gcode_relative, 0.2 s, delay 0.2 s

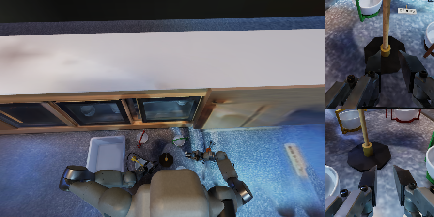R 348 -186 113, 17 90 -39, 98 -20 -2, 22. L 280 68 186, 45 -65 -61, -82 -57 0, 22. Camera 37 43 1508, 50 -3 -87, -5 -100 1

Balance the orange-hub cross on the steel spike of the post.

T1 G91 G1 X5.7 Y-52.1 Z0.9 A-4.2 B1.5 C-3.6 S21.5
T2 G91 G1 X0.0 Y0.0 Z0.0 A0.1 B0.1 C-0.1 S22.8
